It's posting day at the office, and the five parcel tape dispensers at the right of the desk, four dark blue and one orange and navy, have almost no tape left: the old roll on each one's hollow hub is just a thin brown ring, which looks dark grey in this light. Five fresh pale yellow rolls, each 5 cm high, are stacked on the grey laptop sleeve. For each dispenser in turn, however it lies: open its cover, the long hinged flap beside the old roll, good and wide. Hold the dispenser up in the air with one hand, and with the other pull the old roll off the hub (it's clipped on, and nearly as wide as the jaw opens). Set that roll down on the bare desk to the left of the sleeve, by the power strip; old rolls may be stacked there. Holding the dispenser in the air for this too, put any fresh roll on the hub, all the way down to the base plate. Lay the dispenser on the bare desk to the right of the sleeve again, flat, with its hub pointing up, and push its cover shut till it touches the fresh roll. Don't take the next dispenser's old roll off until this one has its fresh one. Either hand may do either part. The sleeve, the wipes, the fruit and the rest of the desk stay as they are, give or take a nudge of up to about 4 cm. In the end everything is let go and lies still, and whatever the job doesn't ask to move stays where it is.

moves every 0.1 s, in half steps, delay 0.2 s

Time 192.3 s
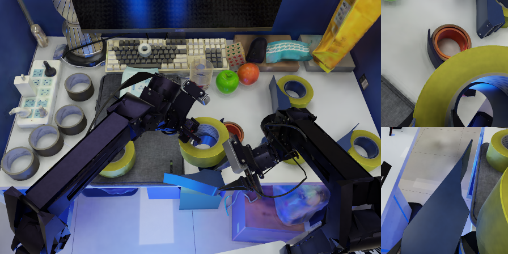C559 R527677315418549471470506595041 L514673350555577532566482427027

L502508500506498509490
L505506497507500514490
L504510499510500520490
L505512497510500522490
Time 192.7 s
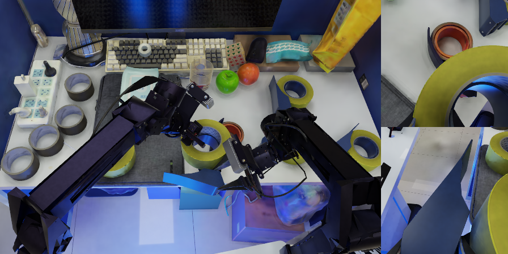C559 R527677315417548471470506595041 L515675350551579535568489427027

L503512496508500520490
L502508498507500516490
L500502500504498509490
hold
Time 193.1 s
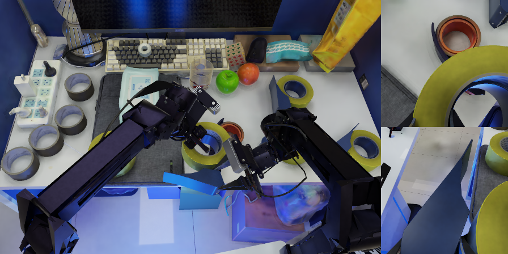C559 R527677315417548471470506595041 L516677350541582539568501427027

hold
hold
L500500500500500502517
L500500500500500502517
L500502500500500502515
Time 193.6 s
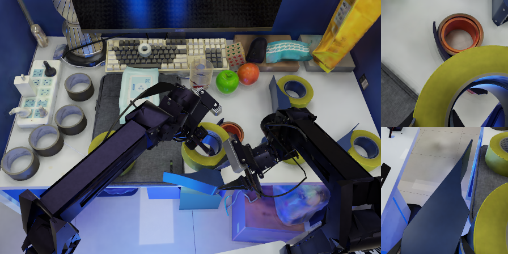C559 R526677315417548471470506595041 L516677350540582540568503427028

R495494503503502507490 L493516496497500505500
R495490505504502509490 L493516496497498505500
R495490505502502509490 L493514496
R493490505503502507490 L494510499
